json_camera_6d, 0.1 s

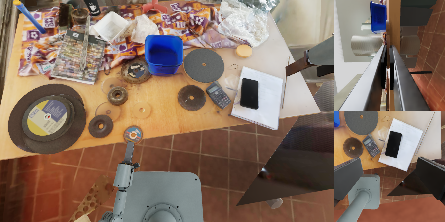R 404 -118 461, -2 11 99, 100 1 2, 88. L -168 158 739, 10 -92 38, -2 38 92, 4. Base. Head 0 70. Camera 754, 2 -34 -94
{"right": {"position": [0.404, -0.118, 0.461], "rotation": [0.004, -0.994, 0.106, 1.000, 0.007, 0.023], "gripper": 0.088}, "left": {"position": [-0.168, 0.158, 0.739], "rotation": [0.995, 0.101, -0.021, -0.019, 0.381, 0.925], "gripper": 0.004}, "base": [0.000, 0.000, 0.000], "head": [0.000, 1.221]}

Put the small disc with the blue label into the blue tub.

{"right": {"position": [0.404, -0.118, 0.461], "rotation": [0.004, -0.994, 0.105, 1.000, 0.006, 0.023], "gripper": 0.088}, "left": {"position": [-0.168, 0.150, 0.730], "rotation": [0.995, 0.093, -0.018, -0.019, 0.381, 0.924], "gripper": 0.000}, "base": [0.000, 0.000, 0.000], "head": [0.000, 1.220]}
